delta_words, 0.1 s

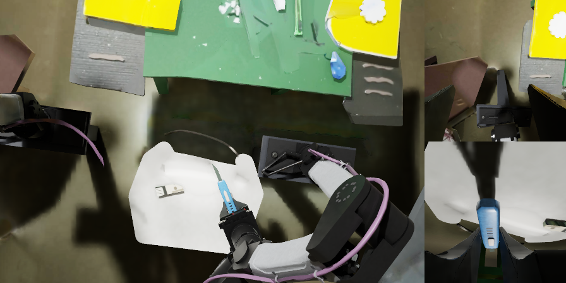R 129 896 -154, -4 98 20, -93 4 -37, 21. L -320 540 322, 4 86 50, 100 1 -9, 87. Camera 1374, 9 100 0, 100 -9 0

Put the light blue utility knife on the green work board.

R left 6 up 7 near 6 tipnear 1 tipleft 1 close 21 L right 0
